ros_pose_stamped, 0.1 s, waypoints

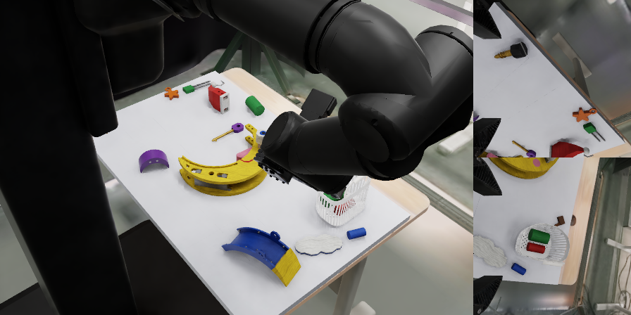R 242 -262 176, 55 15 -82, 26 -97 -1, 108. L 74 382 86, 43 -32 -84, 66 -53 54, 107. Camera -320 -720 898, 45 58 -68, 79 -61 0
right_pose: {position: {x: 0.2421, y: -0.2625, z: 0.1757}, orientation: {x: -0.946, y: -0.125, z: -0.298, w: 0.042}}
right_gripper: {position: 0.1080}
left_pose: {position: {x: 0.0744, y: 0.3821, z: 0.0855}, orientation: {x: 0.863, y: 0.420, z: 0.132, w: 0.247}}
left_gripper: {position: 0.1073}

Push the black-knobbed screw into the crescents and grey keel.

right_pose: {position: {x: 0.2421, y: -0.2620, z: 0.1753}, orientation: {x: -0.945, y: -0.128, z: -0.296, w: 0.042}}
left_pose: {position: {x: 0.0632, y: 0.3918, z: 0.0829}, orientation: {x: 0.855, y: 0.440, z: 0.128, w: 0.245}}
left_gripper: {position: 0.1080}
